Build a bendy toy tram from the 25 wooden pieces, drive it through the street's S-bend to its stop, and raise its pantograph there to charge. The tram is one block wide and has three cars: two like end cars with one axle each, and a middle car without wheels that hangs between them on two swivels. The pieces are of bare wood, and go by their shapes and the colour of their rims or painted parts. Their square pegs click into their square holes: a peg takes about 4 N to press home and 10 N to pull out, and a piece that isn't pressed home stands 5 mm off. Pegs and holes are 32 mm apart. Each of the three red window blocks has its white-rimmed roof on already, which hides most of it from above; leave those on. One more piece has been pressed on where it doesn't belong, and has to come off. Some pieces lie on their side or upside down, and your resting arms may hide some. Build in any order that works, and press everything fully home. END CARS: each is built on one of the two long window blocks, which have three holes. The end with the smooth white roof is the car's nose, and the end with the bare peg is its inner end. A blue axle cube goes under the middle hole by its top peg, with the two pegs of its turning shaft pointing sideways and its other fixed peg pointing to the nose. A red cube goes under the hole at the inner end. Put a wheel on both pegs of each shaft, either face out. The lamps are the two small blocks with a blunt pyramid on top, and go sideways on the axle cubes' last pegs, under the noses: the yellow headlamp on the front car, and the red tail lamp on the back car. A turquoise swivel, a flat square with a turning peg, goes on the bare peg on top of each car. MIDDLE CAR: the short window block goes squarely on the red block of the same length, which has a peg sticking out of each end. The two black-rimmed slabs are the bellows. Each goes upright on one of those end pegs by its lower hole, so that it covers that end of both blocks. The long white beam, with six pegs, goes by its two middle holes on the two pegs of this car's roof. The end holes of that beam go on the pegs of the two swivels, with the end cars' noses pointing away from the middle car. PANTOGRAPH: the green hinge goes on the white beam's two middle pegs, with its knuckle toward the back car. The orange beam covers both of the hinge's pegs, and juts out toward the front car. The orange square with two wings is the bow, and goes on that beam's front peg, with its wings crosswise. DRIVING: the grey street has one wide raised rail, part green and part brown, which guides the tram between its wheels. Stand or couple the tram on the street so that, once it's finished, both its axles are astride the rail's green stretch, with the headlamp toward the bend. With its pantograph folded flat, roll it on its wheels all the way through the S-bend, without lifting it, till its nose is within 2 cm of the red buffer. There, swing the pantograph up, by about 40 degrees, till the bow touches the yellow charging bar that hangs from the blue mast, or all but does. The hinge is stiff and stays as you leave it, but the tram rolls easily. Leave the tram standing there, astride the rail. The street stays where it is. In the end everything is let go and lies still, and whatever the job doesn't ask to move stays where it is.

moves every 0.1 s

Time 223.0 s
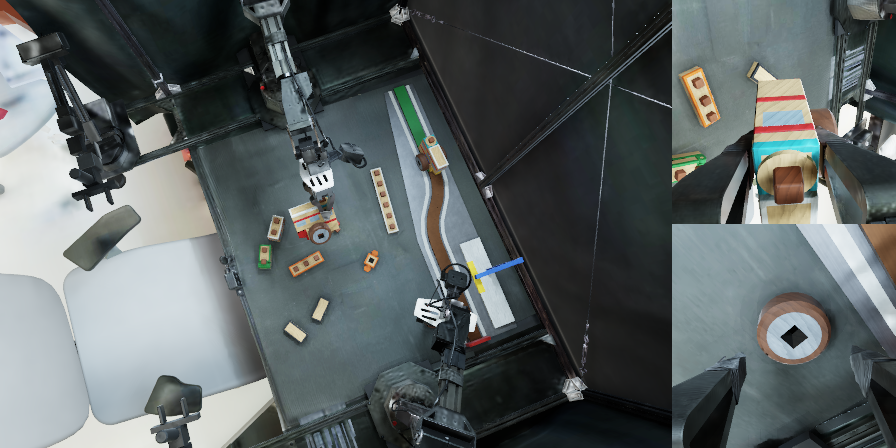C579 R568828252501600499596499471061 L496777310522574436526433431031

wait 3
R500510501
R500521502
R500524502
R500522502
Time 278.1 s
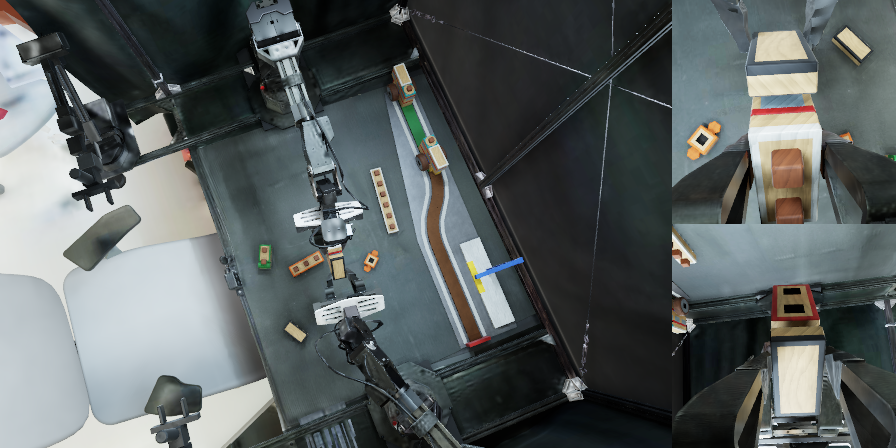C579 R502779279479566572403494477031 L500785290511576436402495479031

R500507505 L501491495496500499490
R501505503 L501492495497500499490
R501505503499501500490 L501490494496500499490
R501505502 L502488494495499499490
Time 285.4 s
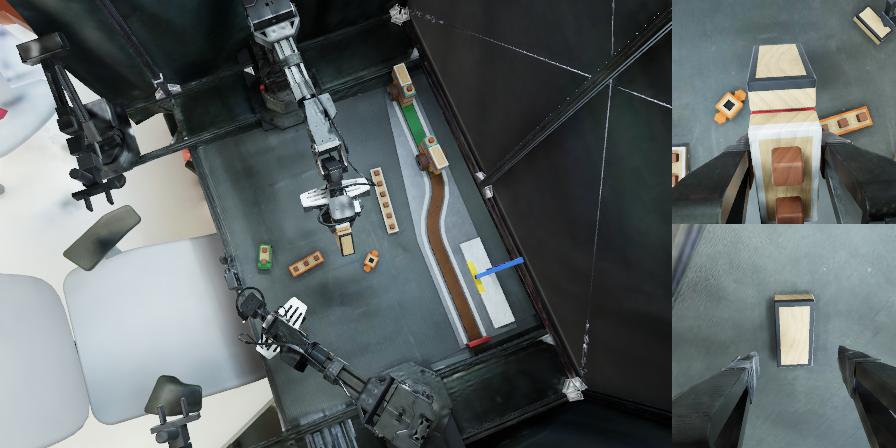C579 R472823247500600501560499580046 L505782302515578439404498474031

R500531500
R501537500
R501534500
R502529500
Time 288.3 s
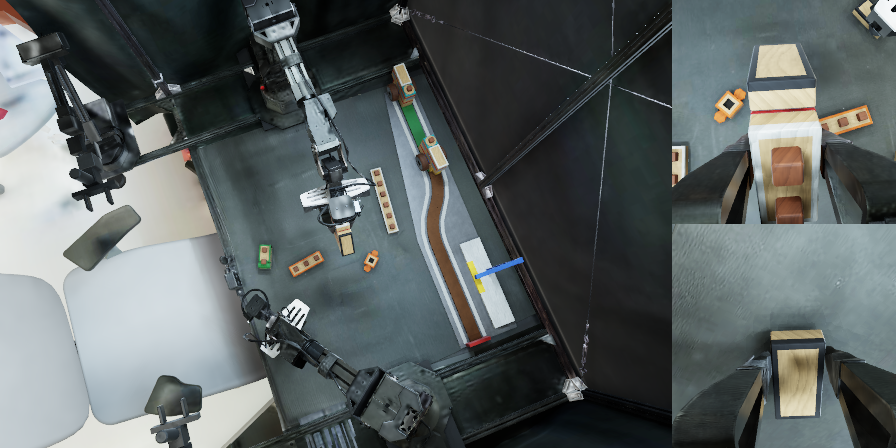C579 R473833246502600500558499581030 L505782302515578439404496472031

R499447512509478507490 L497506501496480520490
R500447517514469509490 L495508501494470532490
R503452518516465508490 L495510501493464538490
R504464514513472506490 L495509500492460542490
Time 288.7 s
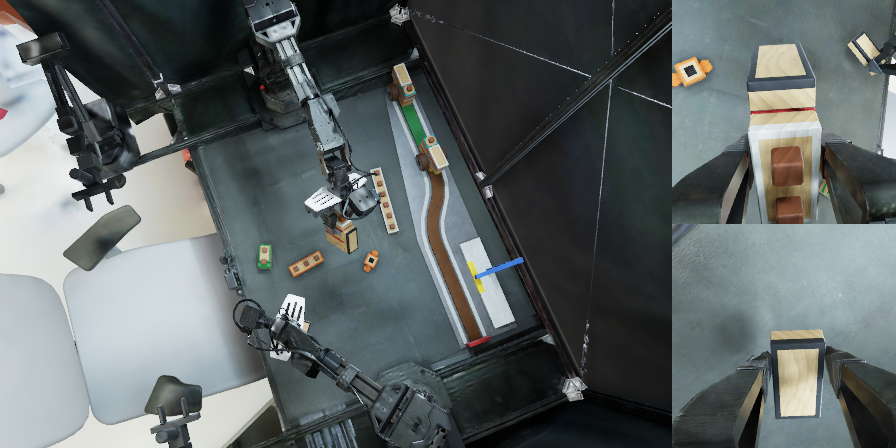C579 R474817251491599512525490596030 L503784302508578437431459440031

R504474510510480504490 L494509499493459543490
R505477510511479502490 L496507497494459543490
R507475510514475502490 L497507496494460542490
R515465515520465499490 L500509492495460543490
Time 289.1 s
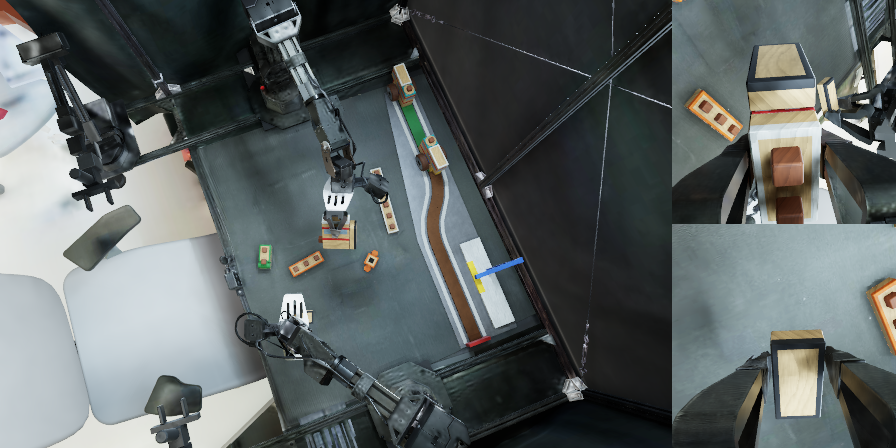C579 R476808255484596522494476597031 L502785301501574433500433426031

R522458520526457496490 L502511490496459543490
R532456523530454489490 L504514486496459543490
R539458524532454484490 L506517483497459543490
R546461522532456477490 L508519479497460543490
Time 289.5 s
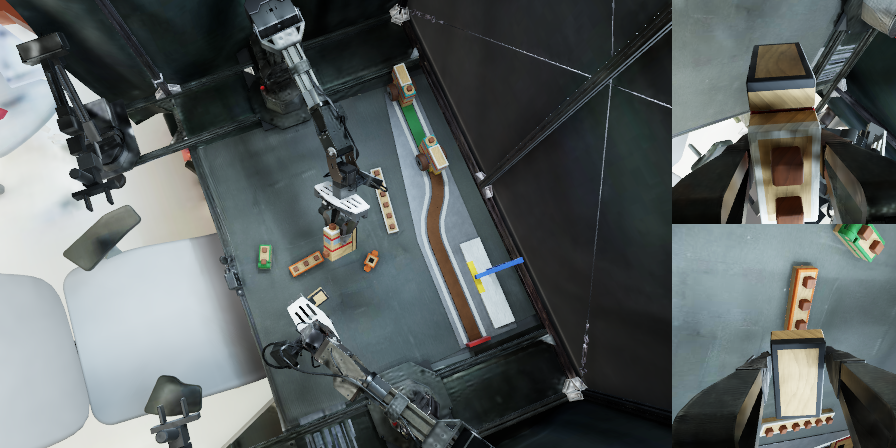C579 R487794262477587543437453562030 L503788296499570428569449449031

R551464522531458472490 L509520477497460543490
R550470518528463470490 L511519477497462540490
R547476515525468469490 L511517477497464537490
R536485512519476474490 L509513481497472530490
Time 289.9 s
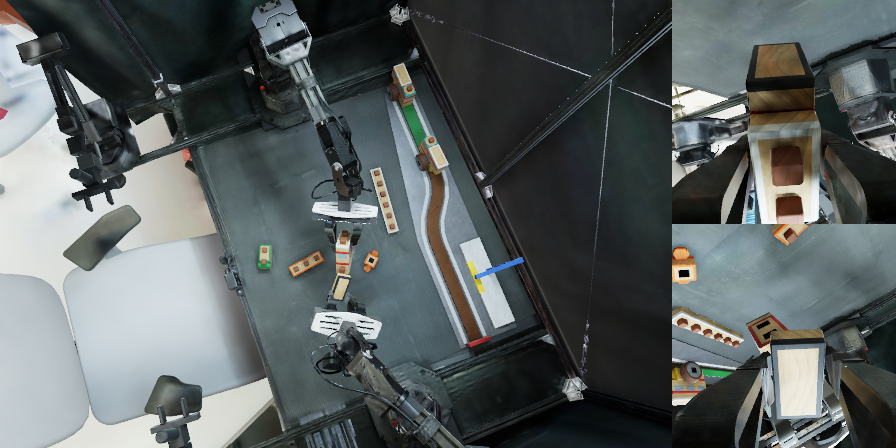C579 R504783267482577561405470510030 L508795289501567426599491493031

R527493510514482478490 L505509483497479523490
R515505511508489484490 L502505489498489513490
R507513513505493488490 L500501493499496506490
R502512510502496493490 L498500495
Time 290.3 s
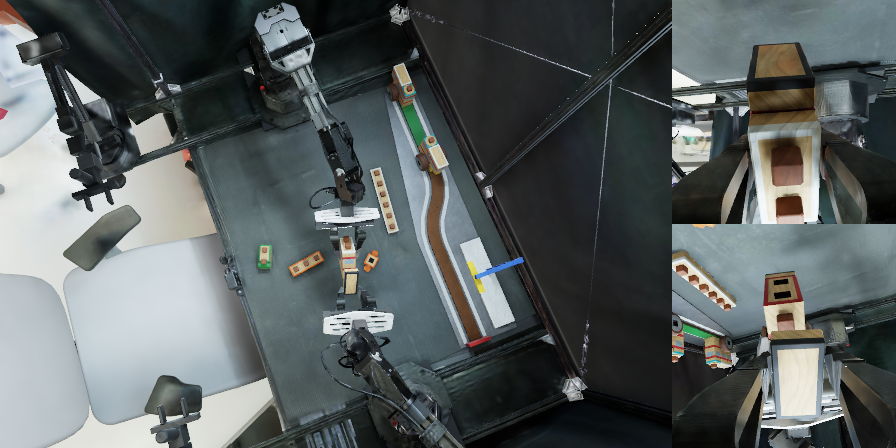C579 R509784270486573567401487494030 L509797287502566425600505507031

R500507506501498496490 L498500496
R500504503 L497500496
R499503502 L497500496
R499503501 L498500497
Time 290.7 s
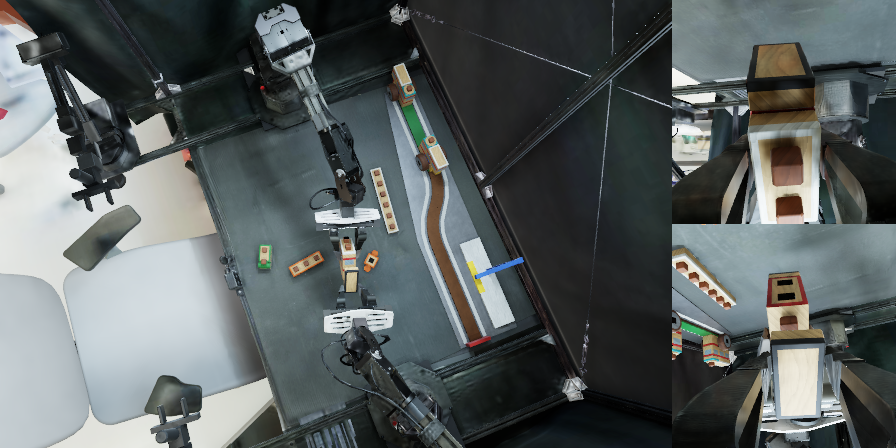C579 R509785271487573567401488493030 L509797287501566425600506507031

R499503502 L498500498
R499502501 L498500498
L498500499
hold
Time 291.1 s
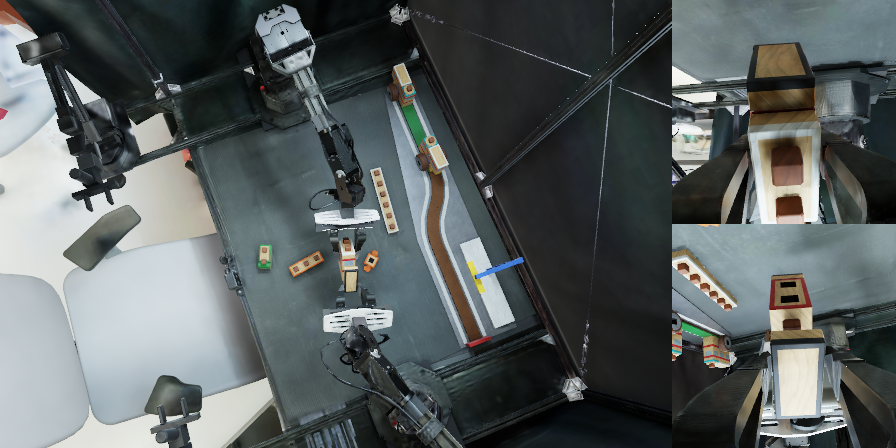C579 R509786271488574567401489493030 L509797286501566425600507507031

hold
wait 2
R499501501500499500490
R500503503500499499490
R500505504500498498490
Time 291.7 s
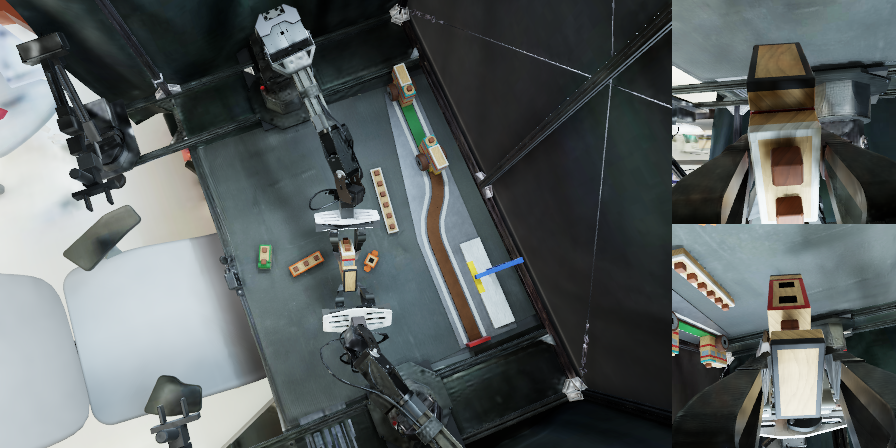C579 R509786272487573567401490492030 L509797286501566425600507507031

R502506504
R502507504
R502507504
R502507503
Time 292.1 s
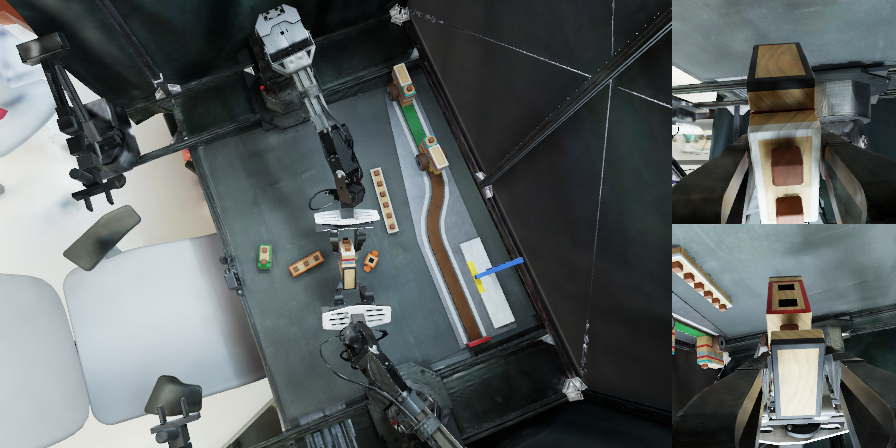C579 R508788273487573567401491491030 L509797286501566425600507507031

R502506503
R502504502
R503503502
R503503501
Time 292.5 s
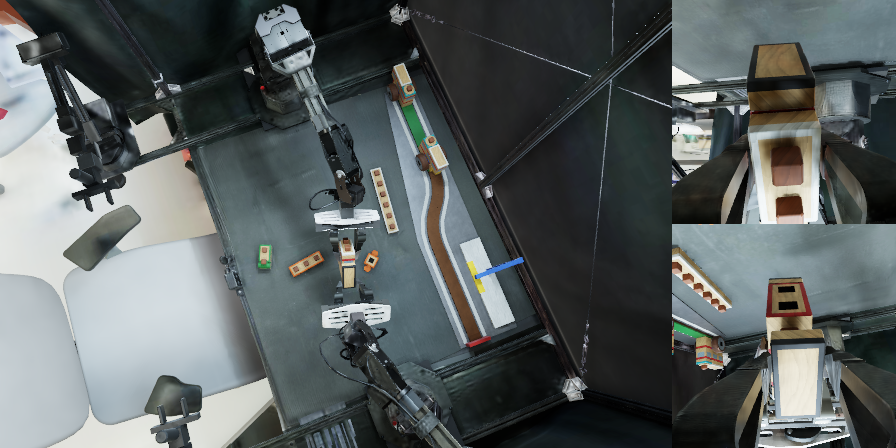C579 R508788274487573567401491490030 L509797286501566425600507507031

R503503501
R503503501
R503503501
R503503501
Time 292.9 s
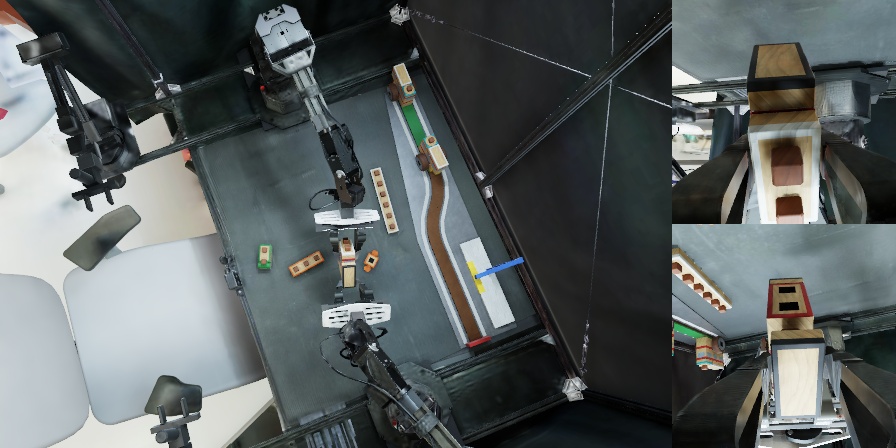C579 R508789274487573567401491491030 L509797286501566425600507507031

R502504501
R503504502
R501504502
R501503502
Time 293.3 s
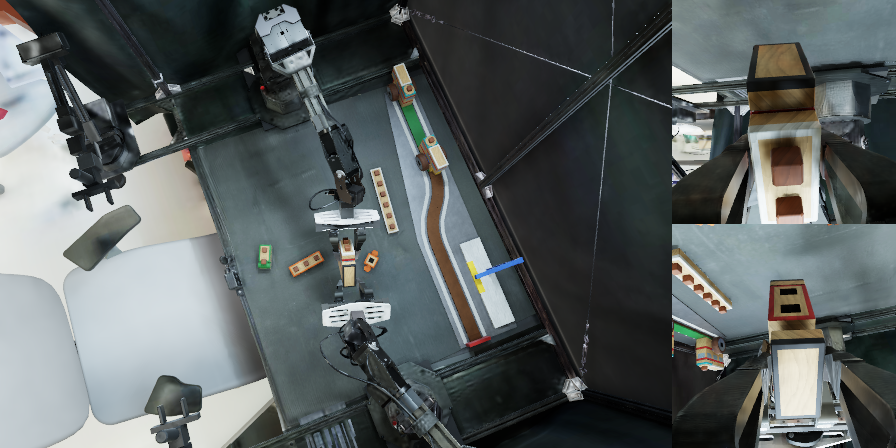C579 R508789274487573567401491490030 L509797286501566425600507507031

R502502501
R501502500
R502502500
R502502501
R502502500
R502502500
R502502500
R501502500
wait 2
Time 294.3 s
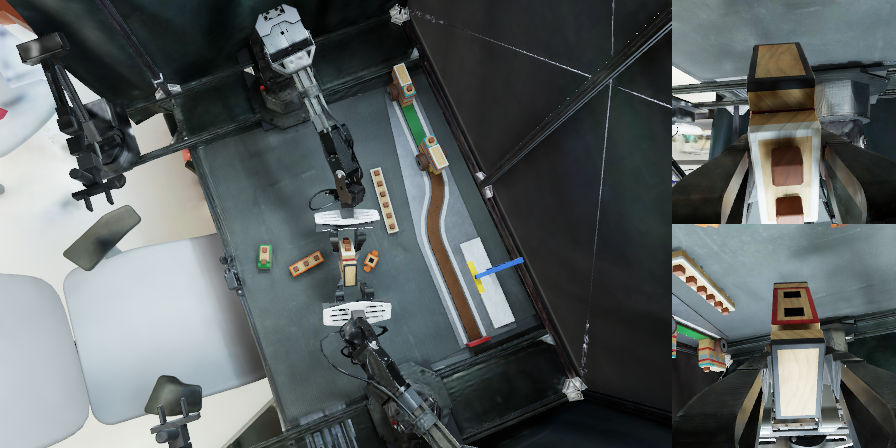C579 R509790275488574566401492491030 L509797286501566425599507507031

hold
R500501500 L499497498499500500490
R501502502 L499494497498499500490
R501504502 L500493496497499501490
R501504502 L499492496
R503504502499500499490 L499491495497499501490
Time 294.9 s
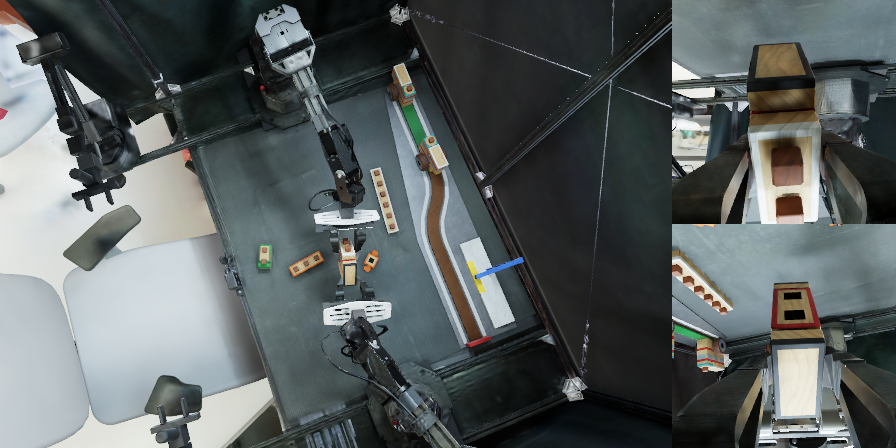C579 R509791275487573567401491490030 L509796286501565424599508508031

R503505502 L499489494496498501490
R504505502 L500486493495498500490
R503505502 L499486494496499500490
R504505502 L499486494496499500490
R504505502 L499486494496499500490
R503504502 L499489495497499500490
R503503502 L499492497498500500490
R503502502 L500494498499500499490
R502502502 L500497499
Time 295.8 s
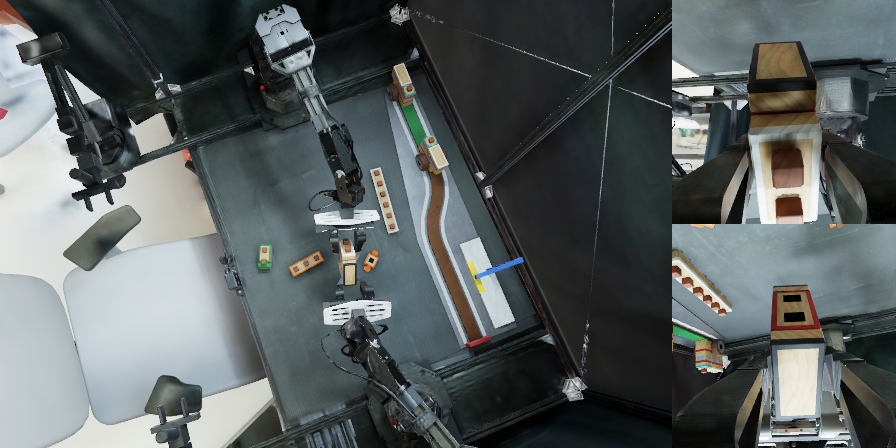C579 R509791275486573566401491490030 L509796285501565424599508509031

R502501502 L499499500501501499490
R500500501 L500501501501501499490
R500499501500500500490 L499504502502502499490
R500497498 L499501502
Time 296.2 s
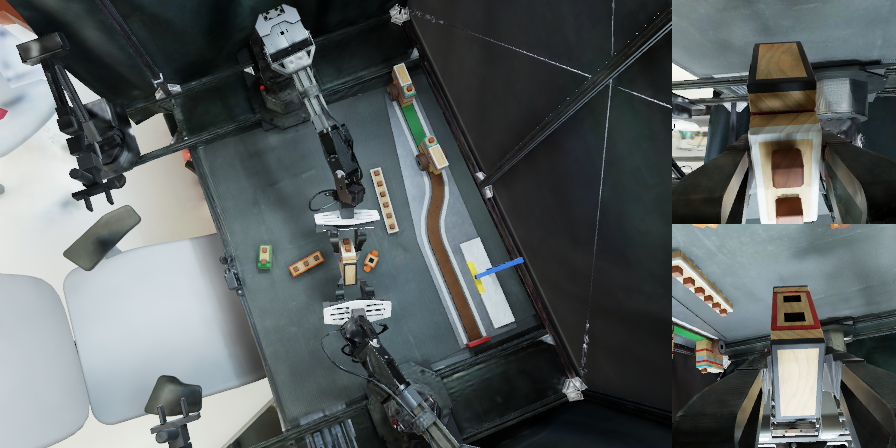C579 R509791276487574566401491490031 L509796286502565424599508509031

R501495496 L499502502
R500495497
R500496497 L499502501
R500497498 L498503502
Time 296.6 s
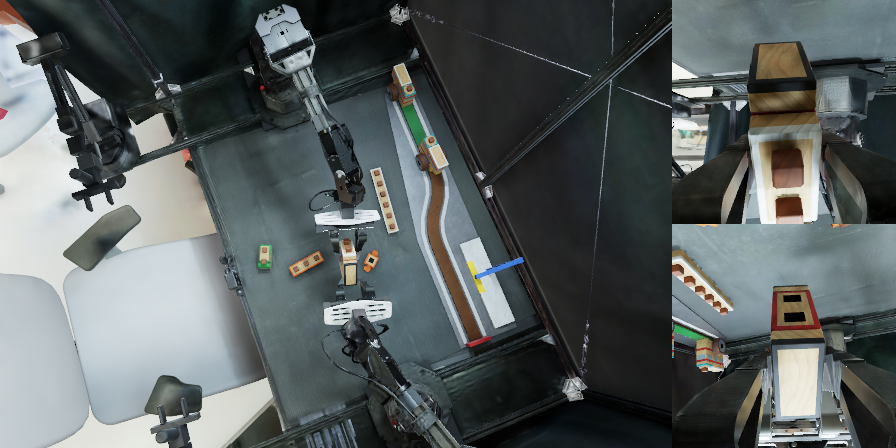C579 R509791275487573567401492490031 L509796285502565424599507509031

R500497498 L498503502
R500498498 L498503502
R500497498 L498503502
R500498498 L498503502
R499498498 L498503502
R499498498 L498504502
R500498498 L498503502
R500498498500500500517 L498503502
R500498498500500500517 L498503502
R500498498500500500514 L498503502
R499497499 L499502501
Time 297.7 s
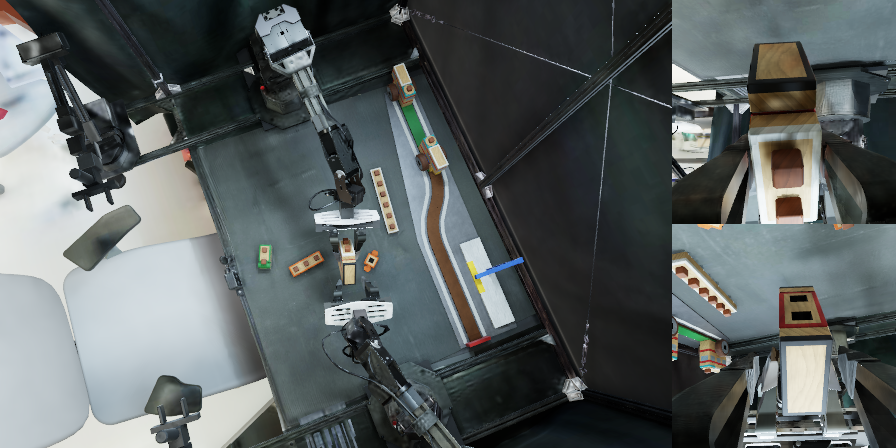C579 R510791275488574566401492491046 L509796286501566425599508507031

R498498499
R498498499
R498498500
R500491494 L495513512508507496490
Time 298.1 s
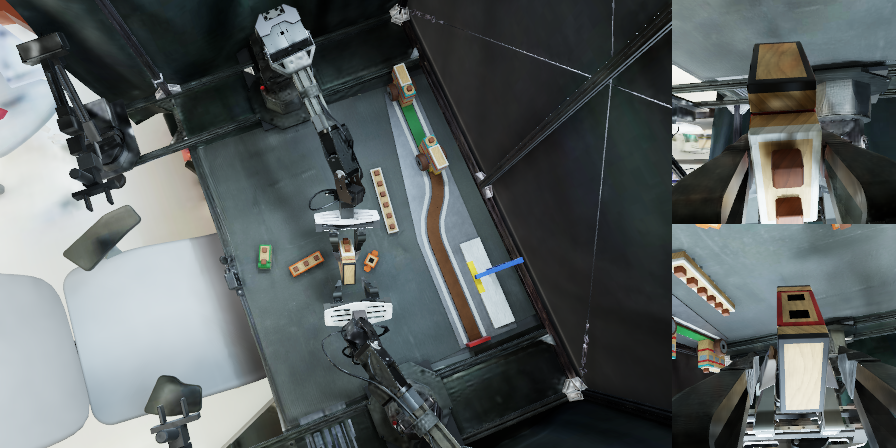C579 R510790274487574566401492490046 L509797286500567426600506506031

R502484488 L489525524516514493490
R503481485 L486537545526522491490
R502481486 L487544560533527489490
R500486492 L493544573537527489490
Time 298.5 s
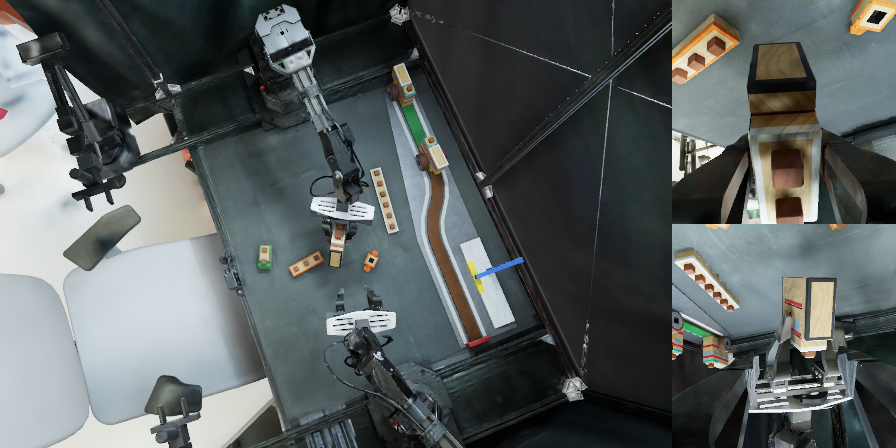C579 R511786269488574566401492491046 L503810302492587451598497478031

R499492498 L502539579538525489490
R498495501 L509531574534519490490
R498495502 L512526567531516491490
R498495502 L511525548522510494490
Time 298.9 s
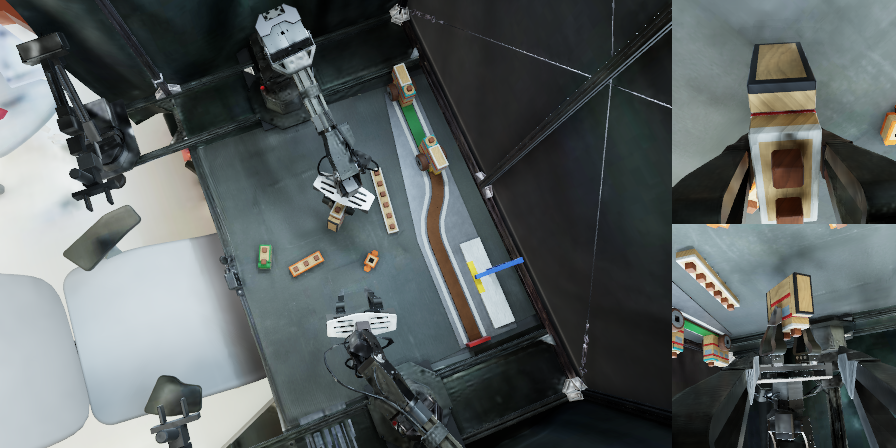C579 R511785269488574566401492491046 L505820325496599489589499455031

R498496502 L508526533515506496490
R499497501 L505530520508503499490
L503531512504501500490
L502523508
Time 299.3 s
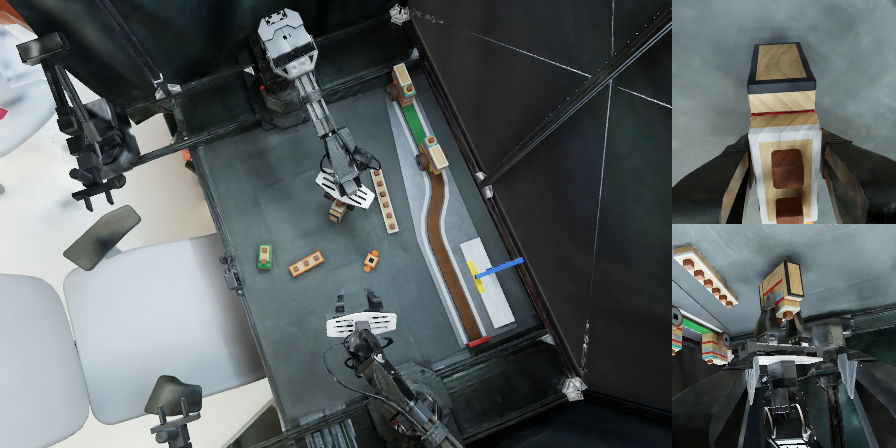C579 R511784269487574566401492491046 L506828330498600496587500451031

L501514507
L501507506
L501506506
L502506506
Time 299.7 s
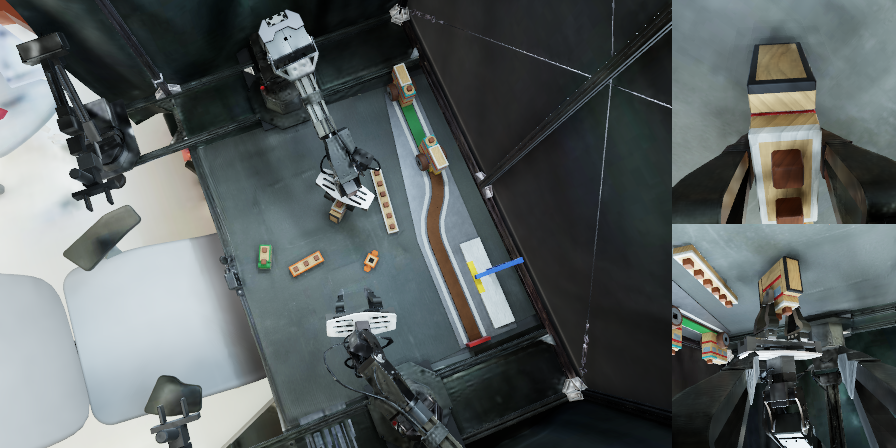C579 R511784269487574567401492491046 L506829330498600496587500451031

L502506506
L501504505
L500502503
L500502502
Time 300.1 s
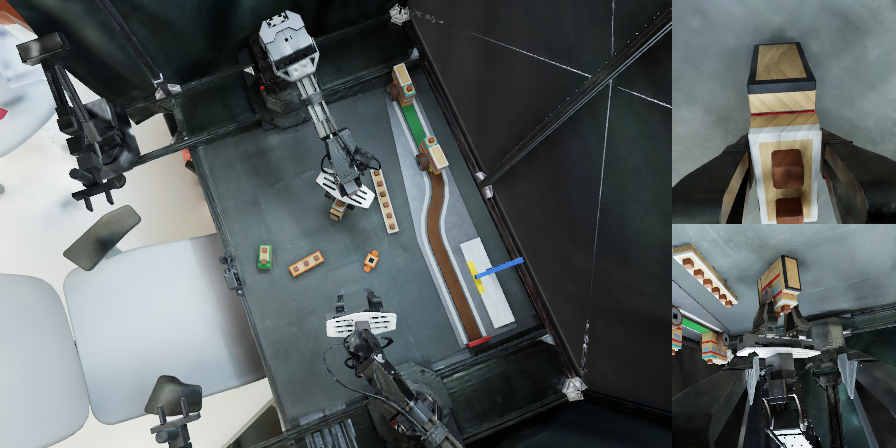C579 R511784269487574567401492491046 L506830332498600498587501451031

hold
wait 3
L500500500500500500517
L500499499500500500517
L500500500501500500515
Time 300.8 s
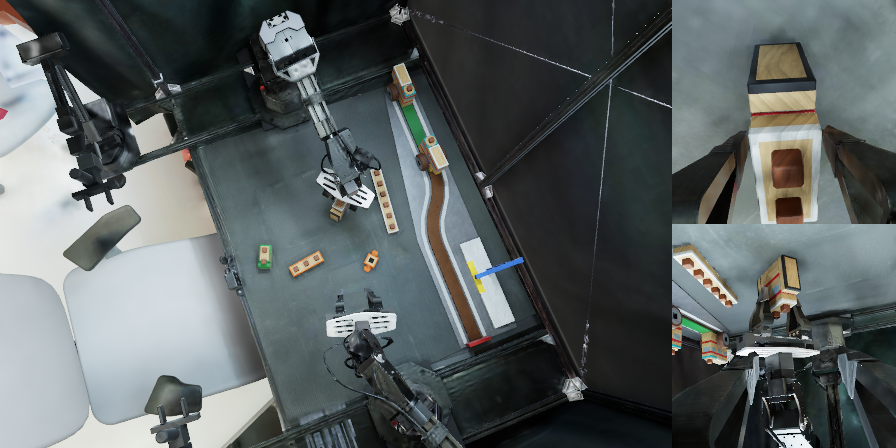C579 R511784269487574567401492490046 L506831332497600498587501451046

hold
hold
L500499498
L500499498
L501485497
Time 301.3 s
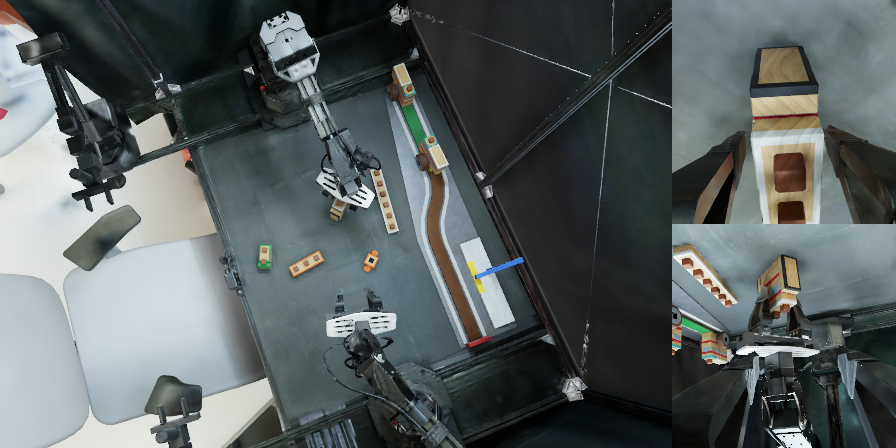C579 R511784269487574567401492490046 L506830332497600500587502451047

L501472497
L505457497498498499500
L508446497497496498500
L520453497495490496500
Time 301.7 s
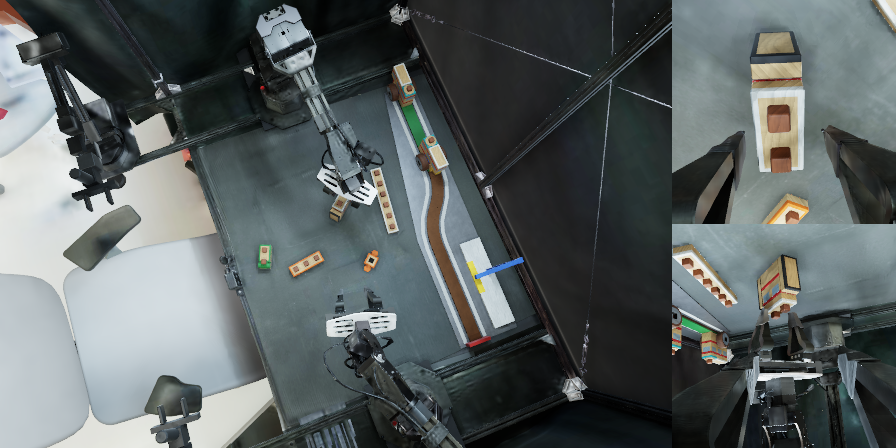C579 R511784269487574567401492490046 L508818332498600499588502453047

L530464498495485495500
L533478499495485494500
L529485499495487495500
L533491499495483495500
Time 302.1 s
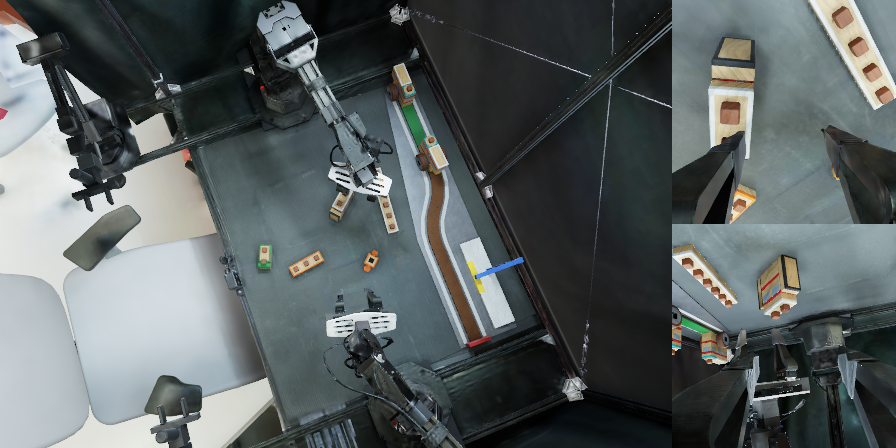C579 R511784269487574567401492490046 L518812332503600495595495469047

L540493500494478496500
L537501501497476499500
L532508502499476503500
L520511501500481505500
